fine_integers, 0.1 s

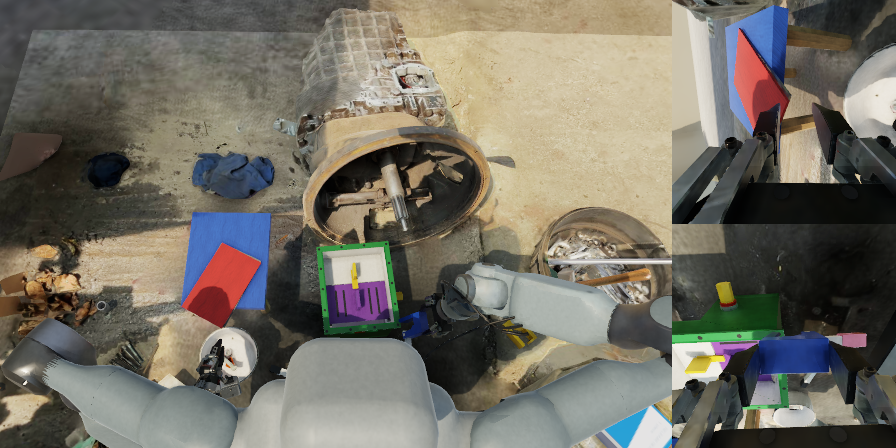R 281 -185 259, -5 30 -95, -99 -12 2, 52. L 219 318 241, 85 -8 -52, -52 -8 -85, 27. Camera 7 17 1583, 38 1 -93, 2 -100 -1
28136,-18544,25881,-21901,19410,3605,5200,21947,31764,24088,-16532,16058,-10167,2723

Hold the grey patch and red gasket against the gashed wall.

28148,-18567,25874,-21892,19418,3624,1141,22158,32586,23349,-15840,15760,-10629,2800
